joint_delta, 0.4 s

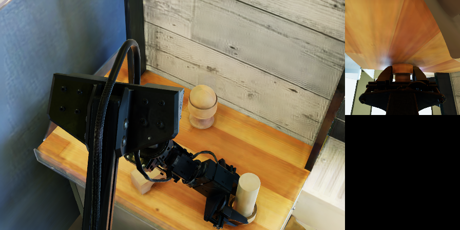R joints 23 41 25 -68 57 152, 318 -5 18, 24 -75 -62, 95 31 0, 40. Camera -15 -104 681, 50 33 -80, 55 -84 0

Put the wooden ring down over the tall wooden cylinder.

R499499503494491500516
